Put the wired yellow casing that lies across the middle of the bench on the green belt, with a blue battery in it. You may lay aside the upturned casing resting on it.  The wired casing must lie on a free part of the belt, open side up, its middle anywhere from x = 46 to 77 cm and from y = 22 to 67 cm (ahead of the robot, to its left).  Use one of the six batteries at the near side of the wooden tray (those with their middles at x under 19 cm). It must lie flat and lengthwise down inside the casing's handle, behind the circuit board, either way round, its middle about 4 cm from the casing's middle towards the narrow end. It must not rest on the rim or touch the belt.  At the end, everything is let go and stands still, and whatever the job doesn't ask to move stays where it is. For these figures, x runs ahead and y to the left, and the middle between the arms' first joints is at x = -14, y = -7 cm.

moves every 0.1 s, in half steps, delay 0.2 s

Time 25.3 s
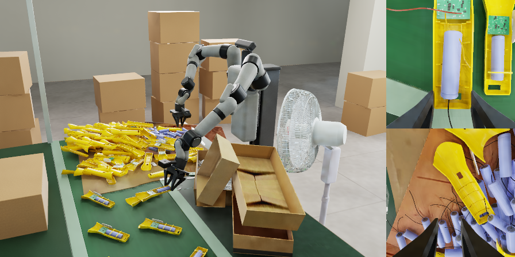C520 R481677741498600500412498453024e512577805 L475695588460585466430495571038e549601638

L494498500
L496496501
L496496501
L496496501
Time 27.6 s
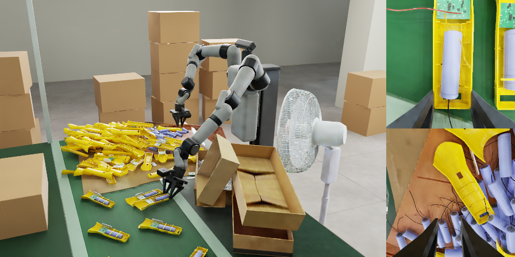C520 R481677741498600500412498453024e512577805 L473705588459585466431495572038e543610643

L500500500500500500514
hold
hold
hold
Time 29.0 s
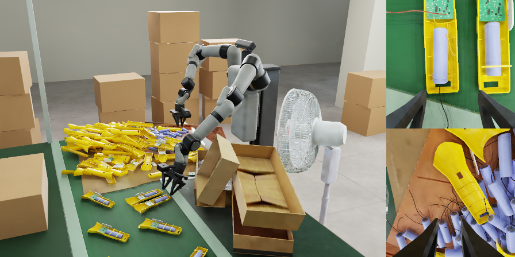C520 R481677741498600500412498453024e512577805 L473700593458585470435494576056e547604640

L507478486
L505496491
L505502498
L505504498
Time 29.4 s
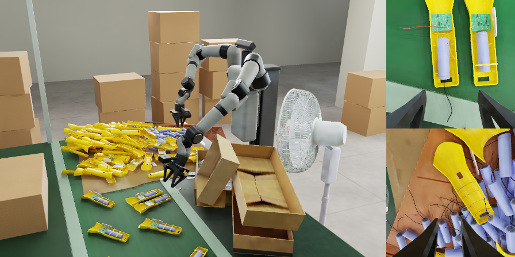C520 R481677741498600500412498453024e512577805 L474692592455584470438495578056e552597637

L505504498
L505504498
L505504498
L505504498
L505502498
L505502498
L504502499
L504502499
L504502499
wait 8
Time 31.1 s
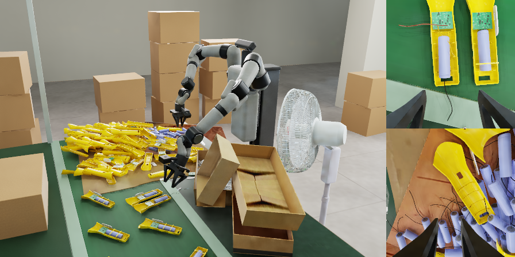C520 R481677741498600500412498453024e512577805 L475692592456584470437495578056e552597637

hold
hold
hold
hold
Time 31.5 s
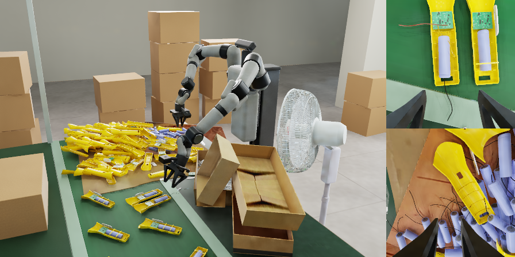C520 R481677741498600500412498453024e512577805 L475692592456585470437495577056e552597637

hold
hold
hold
hold
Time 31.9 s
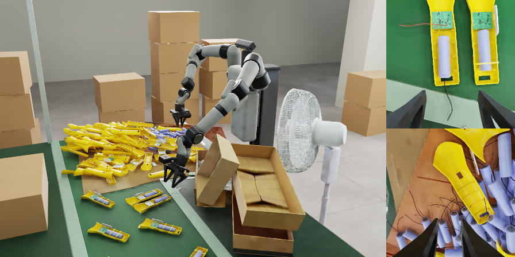C520 R481677741498600500412498453024e512577805 L475692592456585470437495577056e552597637

hold
hold
hold
hold
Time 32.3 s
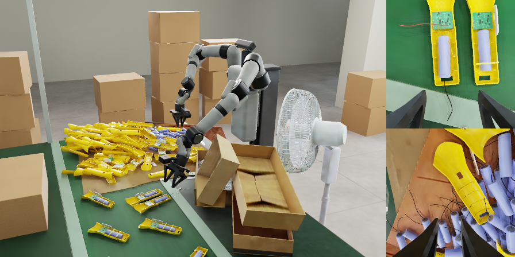C520 R481677741498600500412498453024e512577805 L475692592456585470437495577056e552597637

done
